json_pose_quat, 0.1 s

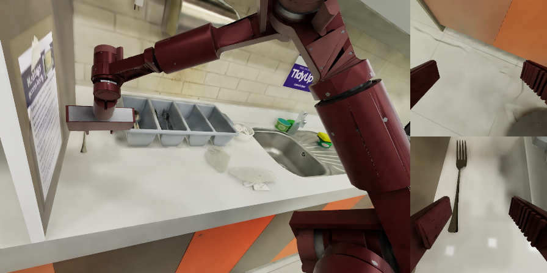R 754 -285 72, 59 -23 -77, -34 -94 1, 64. L 483 390 -438, 53 -1 -85, -3 -100 0, 92. Base. Head -49 40. Camera 205 -34 491, 45 -73 -51, -70 -65 30
{"right": {"position": [0.754, -0.285, 0.072], "rotation": [0.066, 0.927, -0.162, 0.331], "gripper": 0.064}, "left": {"position": [0.483, 0.390, -0.438], "rotation": [0.003, 0.962, -0.014, 0.274], "gripper": 0.092}, "base": [0.000, 0.000, 0.000], "head": [-0.853, 0.698]}

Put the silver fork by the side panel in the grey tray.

{"right": {"gripper": 0.065}, "left": {"position": [0.484, 0.390, -0.438], "rotation": [0.003, 0.962, -0.014, 0.273]}}
